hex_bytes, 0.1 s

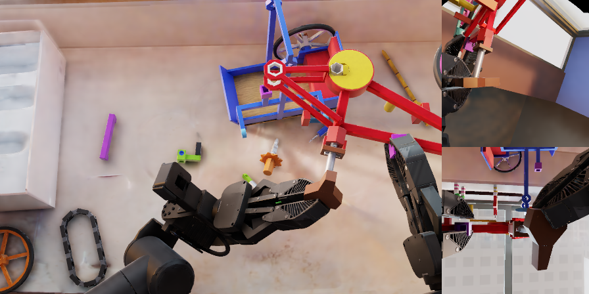R 190 574 195, -23 0 97, 0 -100 0, 18. L 86 595 132, 73 -68 -1, -25 -26 -93, 14. Camera 909, -6 94 33, 100 6 0

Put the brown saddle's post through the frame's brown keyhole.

8008008008037F6800FFF8067DC808800800800FFF
